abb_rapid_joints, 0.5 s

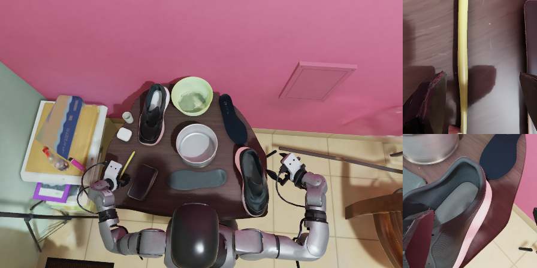R joints 7 -78 -18 2 52 21 59, 270 -276 177, 55 58 -60, 72 -70 -1, 79. L joints -4 53 22 5 0 46 -62, 249 333 35, 50 -25 -83, -39 -92 4, 59. Camera 51 -5 1140, 33 0 -94, 0 -100 0
T_ROB_R: MoveAbsJ [7.1,-78.1,-18.1,2.4,51.6,21.0,59.2], vmax, fine, tool0;
T_ROB_R: g_MoveTo 79.4;
T_ROB_L: MoveAbsJ [-4.2,52.8,22.2,4.7,-0.2,46.1,-62.5], vmax, fine, tool0;
T_ROB_L: g_MoveTo 59.0;

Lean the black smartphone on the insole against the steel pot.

T_ROB_R: g_MoveTo 79.3;
T_ROB_L: MoveAbsJ [3.6,52.2,27.2,-6.2,-2.4,52.1,-64.6], vmax, fine, tool0;
T_ROB_L: g_MoveTo 73.2;
